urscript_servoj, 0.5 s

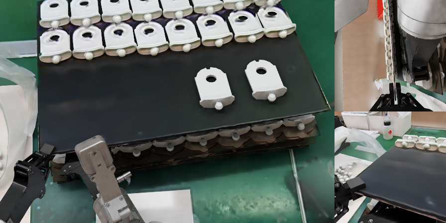R joints 10 -3 -56 -73 14 2 -30, 457 164 93, 88 41 -23, 42 -91 -1, 3. L joints 24 15 -8 -104 71 -34 -4, 420 201 140, 86 -47 -17, -20 0 -98, 4. Camera 118 40 905, 42 -5 -91, -11 -99 0
servoj([0.1658, -0.0574, -0.9770, -1.2730, 0.2424, 0.0320, -0.5265]) # right
rq_move(245) # right
servoj([0.4178, 0.2582, -0.1424, -1.8206, 1.2438, -0.5907, -0.0701]) # left
rq_move(241) # left

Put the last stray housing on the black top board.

servoj([0.1097, 0.1325, -1.0207, -1.4908, 0.2696, 0.0040, -0.5227]) # right
rq_move(255) # right
rq_move(255) # left
